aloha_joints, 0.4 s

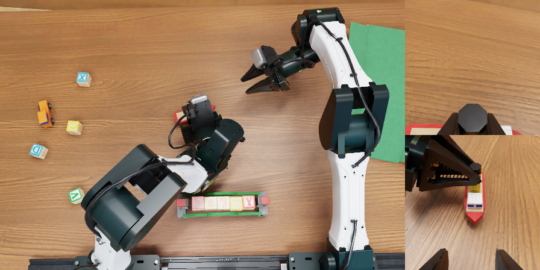R joints 5 150 135 -96 -60 -115, 434 -72 118, -23 85 -47, 96 28 2, 30. L joints -43 114 45 32 -53 -33, 392 61 74, 90 24 -36, 28 -96 4, 16. Camera 37 37 882, 33 1 -94, -2 -100 -1
[-0.752, 1.991, 0.787, 0.566, -0.925, -0.572, 0.16, 0.082, 2.618, 2.353, -1.670, -1.053, -2.012, 0.31]

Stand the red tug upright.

[-0.752, 2.030, 0.794, 0.549, -0.921, -0.580, 0.00, 0.082, 2.618, 2.353, -1.670, -1.053, -2.012, 0.30]
